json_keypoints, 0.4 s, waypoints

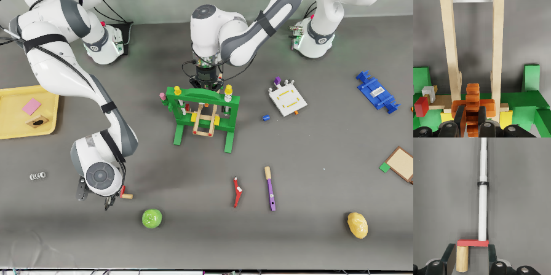R 704 -356 101, -3 -27 -96, -100 8 1, 34. L 342 7 166, 23 -1 -97, 15 99 2, 15. Camera 827 39 1061, -32 -4 -95, 0 100 -4
{"right": {"points": [708.2, -323.5, 216.6, 731.6, -357.7, 100.7, 677.4, -353.3, 101.3]}, "left": {"points": [314.2, 8.5, 283.2, 344.3, 23.8, 166.8, 339.2, -10.4, 166.1]}}

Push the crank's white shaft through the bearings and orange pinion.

{"right": {"points": [693.0, -344.1, 145.3, 718.8, -378.4, 29.9, 664.0, -373.9, 29.5]}, "left": {"points": [314.2, 8.5, 283.2, 343.3, 16.6, 166.7, 340.3, -3.2, 166.3]}}
